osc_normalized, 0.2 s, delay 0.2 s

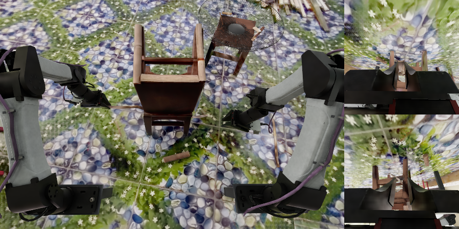R 317 -280 176, -2 34 -94, -97 24 11, 32. L 410 321 172, -5 -22 -97, 100 -6 -4, 16. Camera 45 -2 899, 40 -2 -92, 0 -100 2

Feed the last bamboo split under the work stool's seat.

[-0.178, -0.253, -0.076, -0.022, 0.056, -0.264, 0.07, -0.001, -0.145, -0.003, -0.004, 0.001, -0.003, 1.00]
